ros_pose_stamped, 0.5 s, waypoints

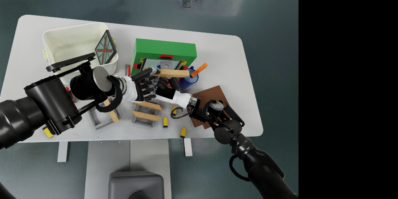R 510 21 178, 95 25 19, -7 75 -66, 0, tips -61 130 171, -70 155 189, -67 123 143, -86 121 132, -107 126 124. L 454 42 247, 64 -76 4, 4 -2 -100, 18, tips 31 116 190, 33 172 200, 40 128 150, 61 130 141, 82 136 135. Camera 195 170 748, 31 -19 -93, 0 -98 20
right_pose: {position: {x: 0.5100, y: 0.0207, z: 0.1776}, orientation: {x: -0.303, y: 0.561, z: -0.181, w: 0.749}}
right_gripper: {position: 0.0000}
right_thumb: {thumb_x: -0.0609, thumb_y: 0.1303, thumb_z: 0.1715}
right_index: {index_x: -0.0703, index_y: 0.1551, index_z: 0.1894}
right_middle: {middle_x: -0.0665, middle_y: 0.1229, middle_z: 0.1431}
right_ring: {ring_x: -0.0864, ring_y: 0.1212, ring_z: 0.1324}
right_little: {little_x: -0.1072, little_y: 0.1258, little_z: 0.1239}
left_pose: {position: {x: 0.4537, y: 0.0418, z: 0.2472}, orientation: {x: -0.231, y: 0.653, z: -0.675, w: 0.254}}
left_gripper: {position: 0.0184}
left_thumb: {thumb_x: 0.0309, thumb_y: 0.1163, thumb_z: 0.1904}
left_index: {index_x: 0.0334, index_y: 0.1723, index_z: 0.1997}
left_middle: {middle_x: 0.0398, middle_y: 0.1284, middle_z: 0.1498}
left_ring: {ring_x: 0.0605, ring_y: 0.1302, ring_z: 0.1408}
left_little: {little_x: 0.0815, little_y: 0.1356, little_z: 0.1346}

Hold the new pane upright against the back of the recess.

right_pose: {position: {x: 0.5105, y: 0.0198, z: 0.1780}, orientation: {x: -0.307, y: 0.558, z: -0.190, w: 0.747}}
right_thumb: {thumb_x: -0.0608, thumb_y: 0.1304, thumb_z: 0.1714}
left_pose: {position: {x: 0.4596, y: 0.0421, z: 0.2473}, orientation: {x: -0.233, y: 0.653, z: -0.675, w: 0.251}}
left_gripper: {position: 0.0000}
left_index: {index_x: 0.0334, index_y: 0.1720, index_z: 0.1997}
